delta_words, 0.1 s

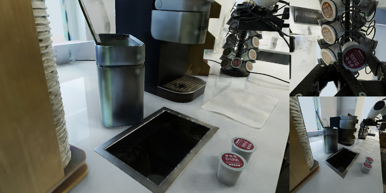R 443 13 866, 32 33 89, -94 0 34, 49. Camera 297, 2 42 91, 100 -4 0

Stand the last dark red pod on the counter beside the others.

R left 18 up 13 near 47 tipnear 5 ccw 1 tipleft 2 close 10
